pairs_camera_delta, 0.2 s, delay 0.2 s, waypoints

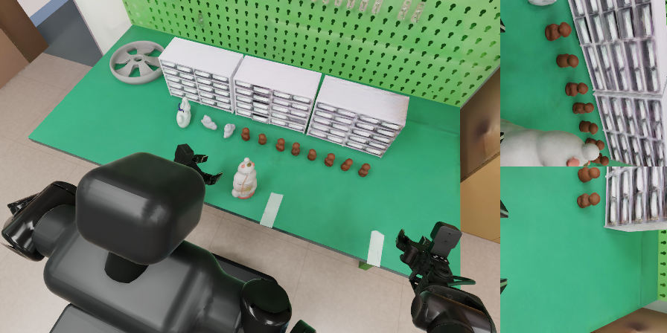R 479 211 854, 28 -29 91, 93 31 -18, 53. L -127 0 1015, 70 -24 67, 62 67 -41, 82. Camera 1040, 0 -50 -87

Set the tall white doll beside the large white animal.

R: position x=-1 y=+0 z=+0 rotation rx=-0.2 ry=+0.1 rz=+0.0 grip=+1 | L: position x=+44 y=+55 z=-25 rotation rx=+1.9 ry=+5.4 rz=+6.4 grip=+1
